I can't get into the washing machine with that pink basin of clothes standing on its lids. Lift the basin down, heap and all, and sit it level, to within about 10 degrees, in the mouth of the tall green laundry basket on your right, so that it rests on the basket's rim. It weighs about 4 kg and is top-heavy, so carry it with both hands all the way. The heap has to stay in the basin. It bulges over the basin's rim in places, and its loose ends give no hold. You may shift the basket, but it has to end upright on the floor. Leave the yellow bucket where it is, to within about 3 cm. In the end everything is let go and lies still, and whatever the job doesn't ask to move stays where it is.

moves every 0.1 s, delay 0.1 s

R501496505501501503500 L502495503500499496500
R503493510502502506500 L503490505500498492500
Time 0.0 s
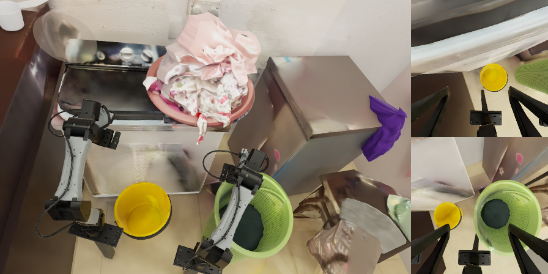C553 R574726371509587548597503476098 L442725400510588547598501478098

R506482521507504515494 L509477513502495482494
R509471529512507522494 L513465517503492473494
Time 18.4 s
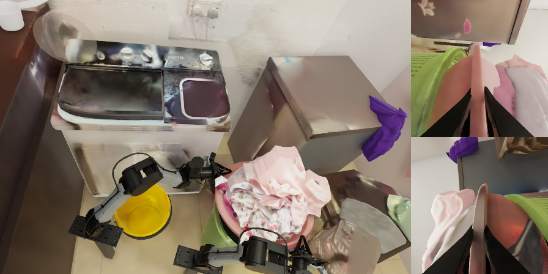C553 R650756324531499595487599505015 L580764394599507515505400507017

R492530498496501489490 L494496499510499492490
R492534498496501489490 L495505499508499496490
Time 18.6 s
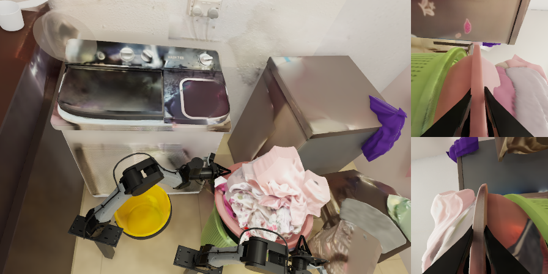C553 R650757324530499595487599505015 L579765394599506516505400507017

R493534498496501489490 L497513500506500499490
R494528498496501489490 L498509500505500498490
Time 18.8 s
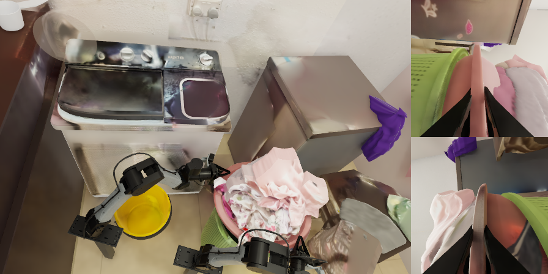C553 R650760324530499595487599505015 L579766394599507516506400506017

R494527498496501489490 L498509499505500498490
R494527498497501490490 L498509500504500498490
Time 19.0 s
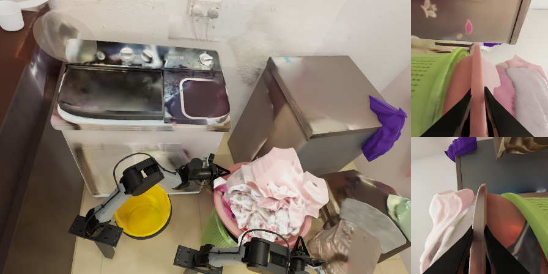C553 R650760324530499595488599505015 L579766394599507516506400506017

R494526498497501490490 L497509500504500498490
R494526498497501490490 L498509500504500498490
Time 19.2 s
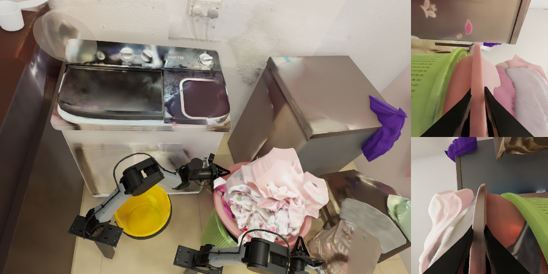C553 R650760324530499595488599504015 L579766394599507516506400505017

R494525499497501490490 L497509500504500498490
R494525499497501491490 L497509500503500498490
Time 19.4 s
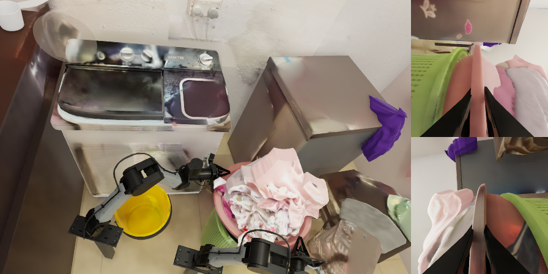C553 R650760324530499595489599504015 L579766394599506516506400505017

R494524499497501491490 L497509500503500498490
R494524499497501492490 L497508500503500498490
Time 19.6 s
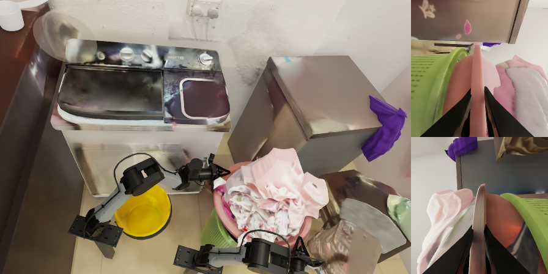C553 R650761324530499595490599504015 L579766394599505516505400504017

R494524499497501492490 L497508500
R494524499497501492490 L498508500
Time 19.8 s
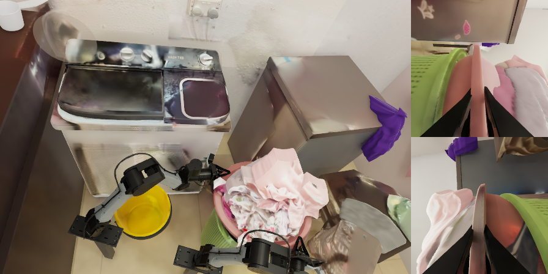C553 R650761324530499595491599504015 L579766394599504516503400503017

R495524499498501493490 L498507500
R495523499498501494490 L499507500
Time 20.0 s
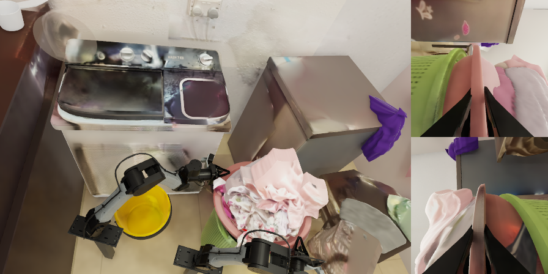C553 R649761324530499595492600503015 L579766394599502517502400502017

R495523499498501495490 L499507500
R495523499498501495490 L499507499
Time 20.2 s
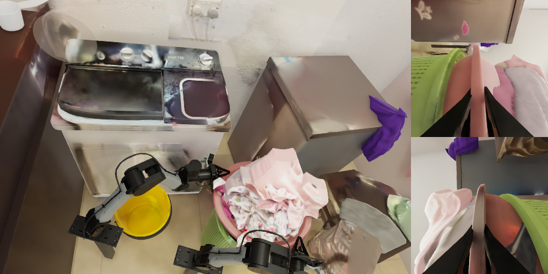C553 R649761324530499595493600503015 L579766394599502517501400502017

R495523499498501495490 L499507499
R495523499498501495490 L499507499
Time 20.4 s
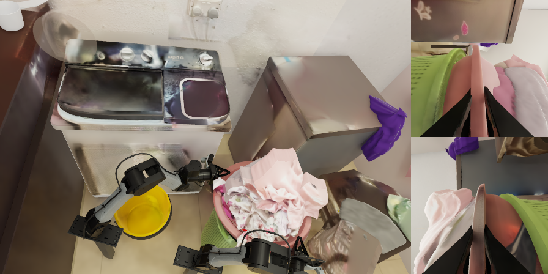C553 R649761324530499595493600503015 L579766394599501517501400502017

R496523499499501496490 L499507499
R496523499499501496490 L499506499
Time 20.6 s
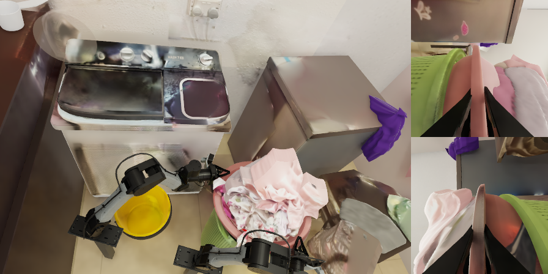C553 R649761324530499595493600503015 L578766394599501517501400501017

R496523499498501496540 L500506499499501503540
R496522499498501495540 L500506499499501503540
R495525499500501501534 L500508501495500503533
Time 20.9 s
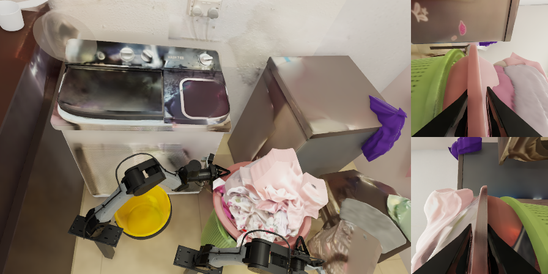C553 R650759324532498595506600500039 L579765393599498515499400493040

R489536501504497517506 L500518503486499506505
R489537501505497522500 L500520504482498506500
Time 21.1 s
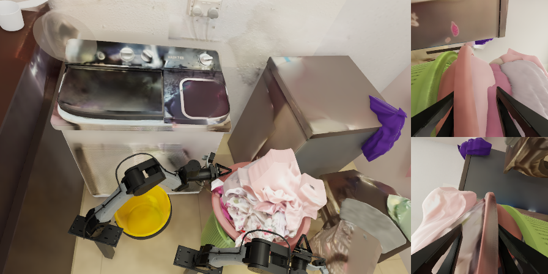C553 R651757324534497594519598496058 L579763393599495514497401485058

R490537501506496525500 L500521504481498506500
R491534501506495526500 L500520504481498506500
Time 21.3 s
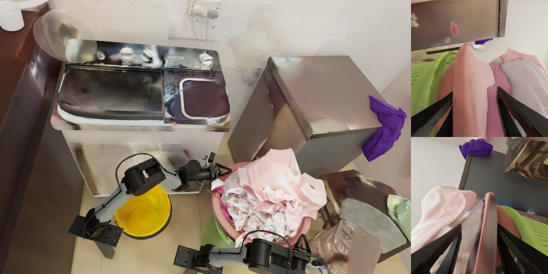C553 R650759324534497594520598496059 L579763393599495514497401485059

R492526501505495523500 L500520504482498506500
R494517496504497519500 L494520503483499506500
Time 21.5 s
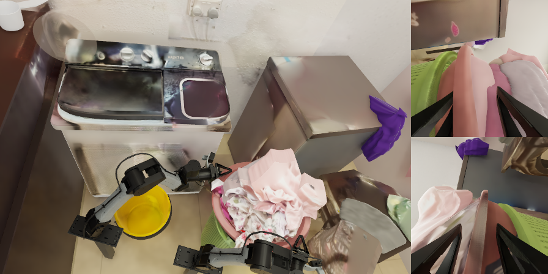C553 R650762324534498594514599497059 L579763393599495514497401487059

R496510490504499516500 L487517501486499506500
R500503478503503513500 L473514499489498505500
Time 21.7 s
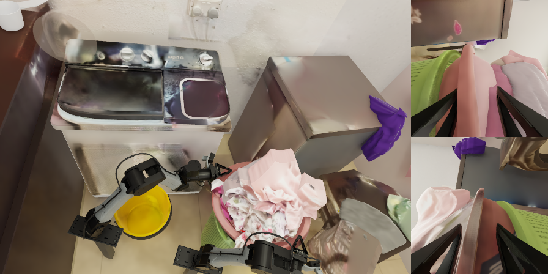C553 R649764323534498594510600498059 L578764393599497514499400492059

R502497469503506511500 L459508497490498504500
R502494464503508510500 L452494496493499501500
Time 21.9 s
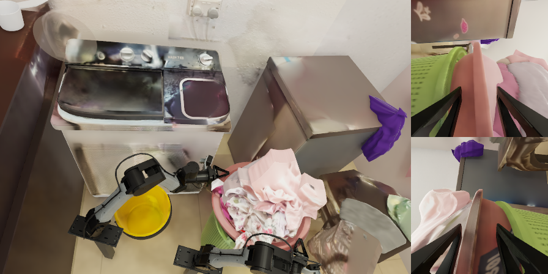C553 R649764320537499593507600499059 L575770391599503514504400496059

R502489464503508509500 L450481500496498497500
R500487472503506507500 L458480504497498496500
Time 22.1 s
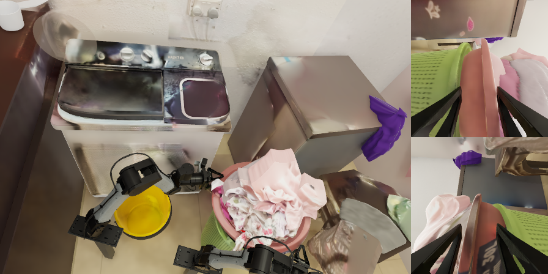C553 R650765313542499591505600499059 L568770388599506513506400498059

R499486479502504506500 L466485503496498496500
R499489490502501506500 L480488502496499497500
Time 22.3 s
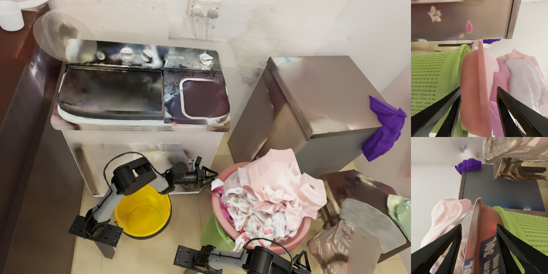C553 R650764308547499588504600499059 L562768389599505514505400497059

R498490496502499505500 L487491503496499498500
R498491500502498505500 L491491505496499498500
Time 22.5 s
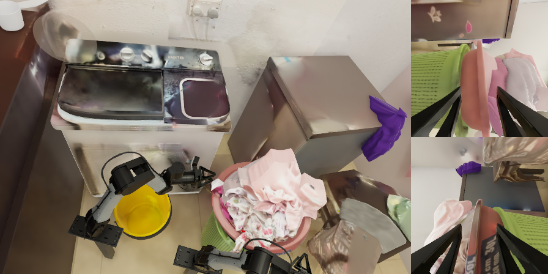C553 R651763307548499588503600500059 L560768388599504514505400497059

R498492500501498504500 L491492505496498498500
R498492500501498504500 L491492506496498498500
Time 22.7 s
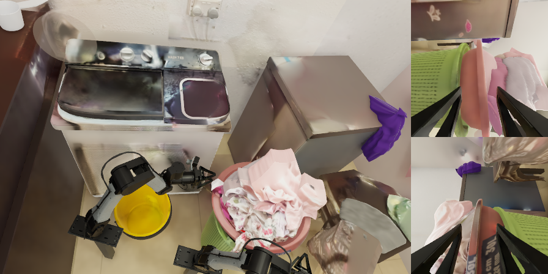C553 R651763307548499588502600500059 L560768388599504513504400497059

R498492500501498504500 L491492506496497498500
R499493500501499503500 L493493506496498498500
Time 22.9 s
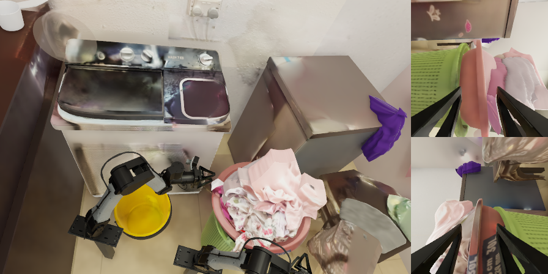C553 R650762307548499588502600500059 L559767388599504513504400498059

R500498499501499503500 L496496504497498499500
R501502499502499503500 L498499502
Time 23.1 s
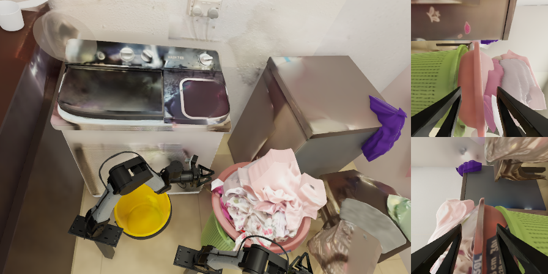C553 R650761307547499588501600500059 L558766389599502514503400500059

R501502499 L499502500
R501501499
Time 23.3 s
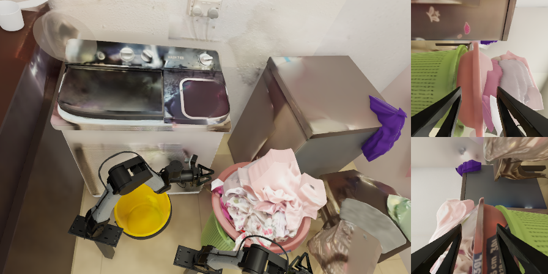C553 R650761307547499588500600501059 L558765389599502515502400501059

R502501499
R502503499
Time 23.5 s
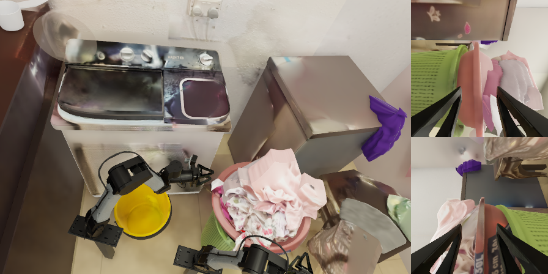C553 R650760307547499589500600501059 L558765389599502515502400501059

R502505499
R501504500
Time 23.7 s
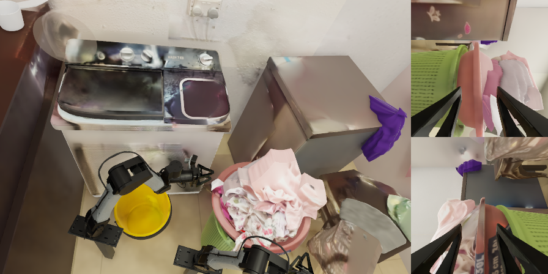C553 R650760307546499589500600501059 L558765389599502515502400501059

hold
hold
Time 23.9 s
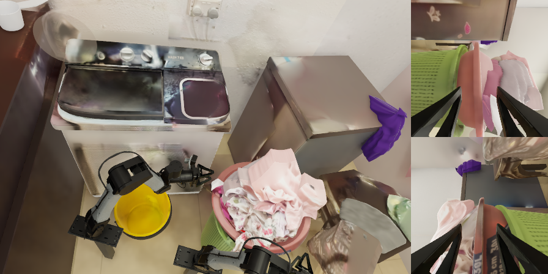C553 R650761307546499589499600502059 L558765389599502515502400501059

hold
hold
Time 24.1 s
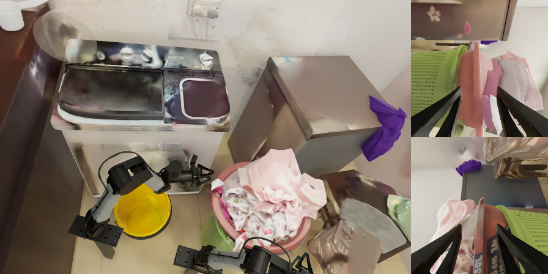C553 R650761307546499589500600501059 L558765389599502515502400501059

hold
hold
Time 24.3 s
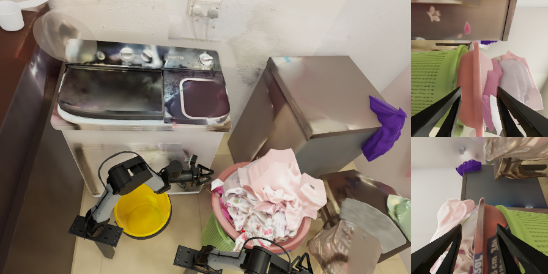C553 R650761307546499589500600501059 L558765389599502515502400501059

hold
hold
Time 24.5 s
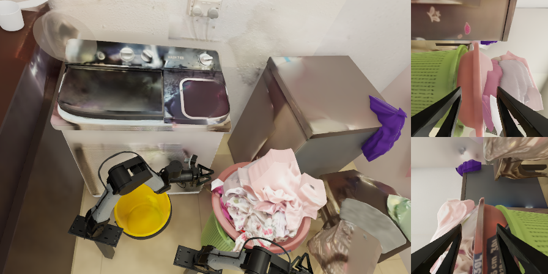C553 R650761307546499589500600501059 L558765389599502515502400501059

hold
hold
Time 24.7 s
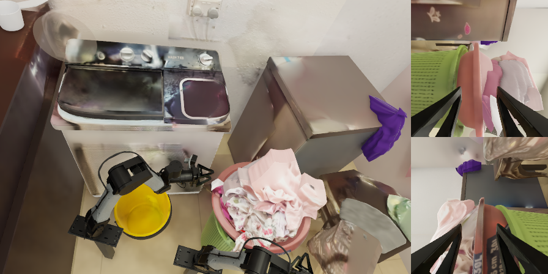C553 R650761307546499589500600501059 L558765389599502515502400501059

hold
hold
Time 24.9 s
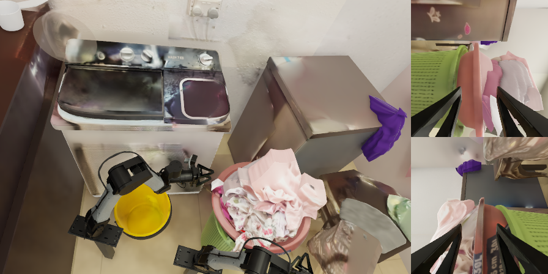C553 R650761307546499589500600501059 L558765389599502515502400501059

hold
hold
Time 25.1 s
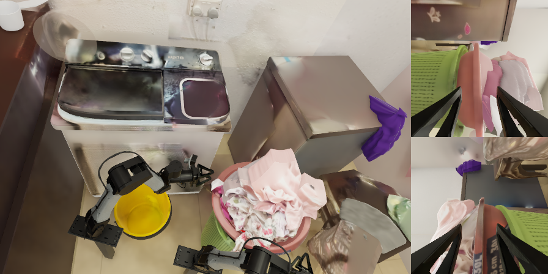C553 R650761307546499589500600501059 L558765389599502515502400501059

hold
hold
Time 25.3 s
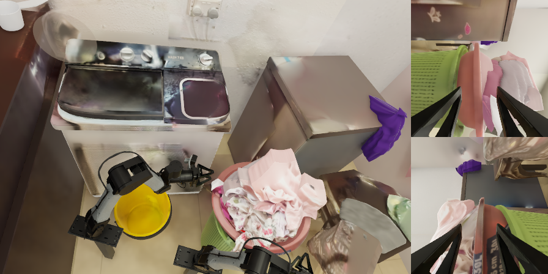C553 R650761307546499589500600501059 L558766389599503515502400501059

done
